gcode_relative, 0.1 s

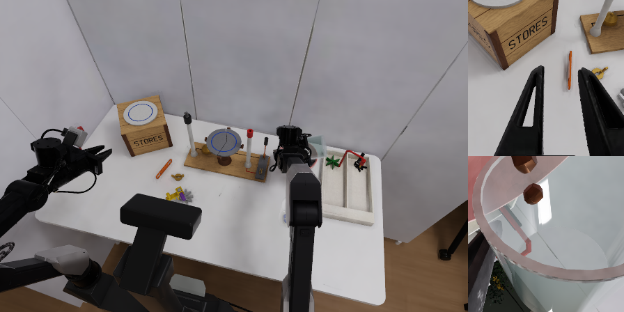R 562 -313 124, 72 -49 -48, 68 37 64, 84. L 283 299 277, 89 -17 -42, -18 -98 1, 28. Camera -138 -195 965, 57 14 -81, 24 -97 0

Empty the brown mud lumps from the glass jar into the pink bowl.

T1 G91 G1 X-0.2 Y2.2 Z0.1 A-1.3 B-0.1 C0.1 S43.5
T2 G91 G1 X0.0 Y0.0 Z0.0 A0.0 B0.0 C0.0 S28.5
